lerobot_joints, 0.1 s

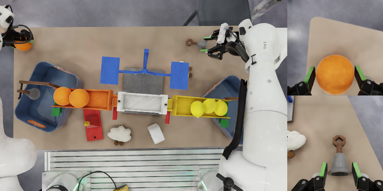R joints 25 42 -39 -90 75 106 -115, 727 -312 50, 17 68 -72, 97 -24 0, 49. L joints -2 48 20 -65 -15 109 5, 743 545 27, -1 0 -100, 25 -97 -1, 77. Camera 460 -8 931, 3 -2 -100, -1 -100 2
{"right_j1.pos": 25.0, "right_j2.pos": 41.8, "right_j3.pos": -39.3, "right_j4.pos": -89.6, "right_j5.pos": 74.6, "right_j6.pos": 106.0, "right_j7.pos": -115.1, "right_grip.pos": 59, "left_j1.pos": -1.9, "left_j2.pos": 47.7, "left_j3.pos": 19.8, "left_j4.pos": -64.9, "left_j5.pos": -14.8, "left_j6.pos": 109.2, "left_j7.pos": 4.7, "left_grip.pos": 93}

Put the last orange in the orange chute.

{"right_j1.pos": 22.3, "right_j2.pos": 39.5, "right_j3.pos": -40.7, "right_j4.pos": -93.8, "right_j5.pos": 73.7, "right_j6.pos": 105.1, "right_j7.pos": -118.3, "right_grip.pos": 11, "left_j1.pos": -1.9, "left_j2.pos": 47.4, "left_j3.pos": 19.8, "left_j4.pos": -65.4, "left_j5.pos": -15.0, "left_j6.pos": 109.9, "left_j7.pos": 4.9, "left_grip.pos": 43}
